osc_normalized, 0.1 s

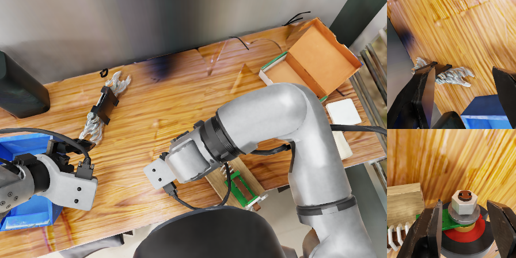R 247 -22 58, 29 -7 -96, 91 32 25, 42. L 258 166 145, 29 -49 -82, -68 50 -53, 55. Camera 87 15 698, 30 -8 -95, -27 -96 0

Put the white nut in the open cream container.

[0.005, -0.003, -0.010, 0.000, 0.000, 0.000, -0.06, 0.000, 0.000, 0.000, 0.000, 0.000, 0.000, -0.40]
